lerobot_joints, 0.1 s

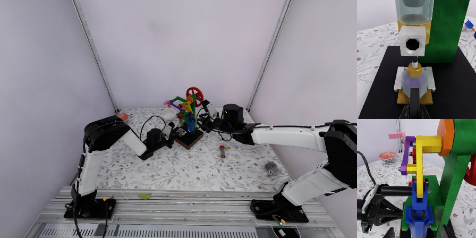R joints 42 86 50 21 -9 -2, 346 -86 239, 65 71 -25, 74 -67 1, 46. L joints -42 125 50 58 -1 0, 391 44 66, 72 -64 -27, -67 -74 0, 10. Camera -176 4 666, 77 2 -64, 1 -100 -2
{"right_j1.pos": 41.5, "right_j2.pos": 86.1, "right_j3.pos": 50.1, "right_j4.pos": 20.5, "right_j5.pos": -8.7, "right_j6.pos": -2.4, "right_grip.pos": 49, "left_j1.pos": -42.1, "left_j2.pos": 125.2, "left_j3.pos": 50.3, "left_j4.pos": 58.1, "left_j5.pos": -0.7, "left_j6.pos": -0.1, "left_grip.pos": 11}

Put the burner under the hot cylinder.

{"right_j1.pos": 41.5, "right_j2.pos": 86.1, "right_j3.pos": 50.1, "right_j4.pos": 20.5, "right_j5.pos": -8.7, "right_j6.pos": -2.4, "right_grip.pos": 50, "left_j1.pos": -42.0, "left_j2.pos": 126.4, "left_j3.pos": 52.7, "left_j4.pos": 57.0, "left_j5.pos": -0.5, "left_j6.pos": -0.1, "left_grip.pos": 0}
